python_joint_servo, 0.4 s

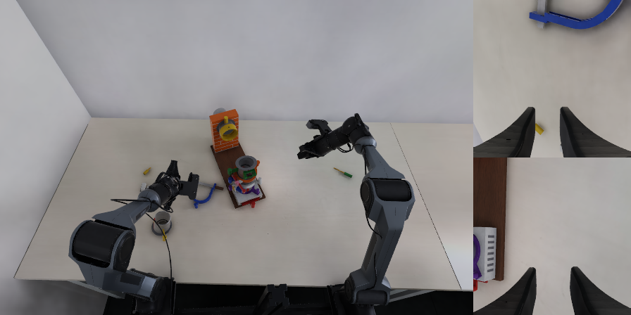R joints -8 120 -97 35 67 -33, 453 -190 128, 15 51 -85, 36 -83 -43, 28. L joints -17 88 -40 48 23 41, 339 283 98, 54 17 -82, -84 12 -53, 19. Camera -117 41 929, 57 2 -82, 3 -100 0
right.servo_j([-0.143, 2.091, -1.695, 0.603, 1.169, -0.571])
right.gripper.move(0.028)
left.servo_j([-0.290, 1.530, -0.689, 0.831, 0.404, 0.719])
left.gripper.move(0.019)

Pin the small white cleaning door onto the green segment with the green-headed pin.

right.servo_j([-0.237, 2.122, -1.674, 0.646, 1.175, -0.322])
left.servo_j([-0.305, 1.708, -0.844, 0.875, 0.699, 0.852])
left.gripper.move(0.026)
